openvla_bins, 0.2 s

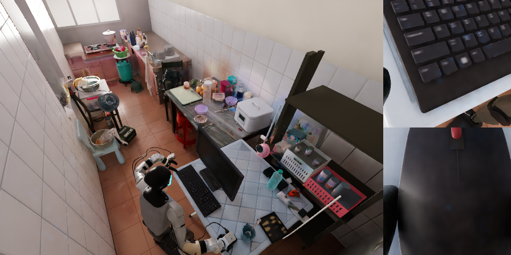R 232 725 1173, 55 32 77, 50 61 -62, 61. L -121 319 1486, 81 52 27, 6 39 -92, 83. Camera 1364, 0 -73 -68

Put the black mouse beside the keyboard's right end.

121 108 135 132 130 134 155 128 128 128 128 128 128 255
